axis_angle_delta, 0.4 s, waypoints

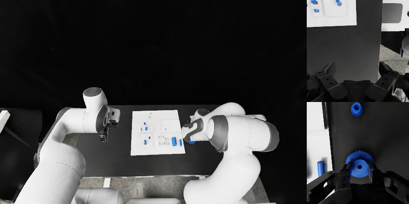R 437 -296 34, 0 0 -100, 2 -100 0, 31. L 331 247 307, -2 1 -100, -100 1 2, 85. Camera -111 21 1093, 65 -3 -76, -2 -100 2

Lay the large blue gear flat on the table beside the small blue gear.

right position: 1.3 -0.1 -0.4; rotation: -0.67 0.74 0.00 0.3; gripper: 0.0
